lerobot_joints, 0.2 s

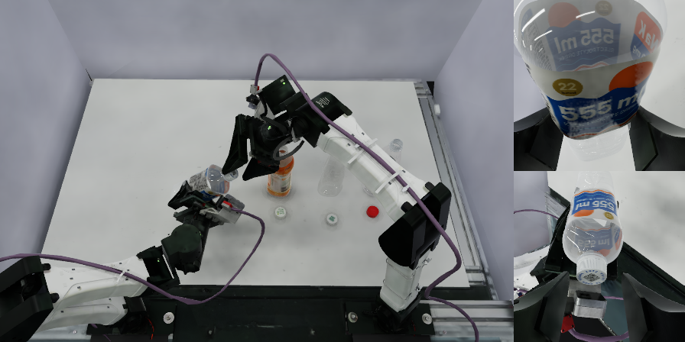R joints 41 106 111 -60 -31 43, 259 51 269, 4 71 -70, 14 -70 -70, 54. L joints -61 61 15 40 -53 41, 258 152 172, 99 -14 -7, -14 -69 -71, 59. Camera -157 9 958, 51 0 -86, 0 -100 0
{"right_j1.pos": 40.7, "right_j2.pos": 106.2, "right_j3.pos": 110.7, "right_j4.pos": -60.3, "right_j5.pos": -31.3, "right_j6.pos": 42.5, "right_grip.pos": 58, "left_j1.pos": -60.8, "left_j2.pos": 60.5, "left_j3.pos": 15.0, "left_j4.pos": 39.7, "left_j5.pos": -52.6, "left_j6.pos": 40.5, "left_grip.pos": 64}

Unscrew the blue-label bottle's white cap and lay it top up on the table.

{"right_j1.pos": 41.6, "right_j2.pos": 106.6, "right_j3.pos": 110.2, "right_j4.pos": -58.8, "right_j5.pos": -30.8, "right_j6.pos": 42.9, "right_grip.pos": 58, "left_j1.pos": -60.8, "left_j2.pos": 60.5, "left_j3.pos": 15.0, "left_j4.pos": 39.7, "left_j5.pos": -52.6, "left_j6.pos": 40.5, "left_grip.pos": 19}
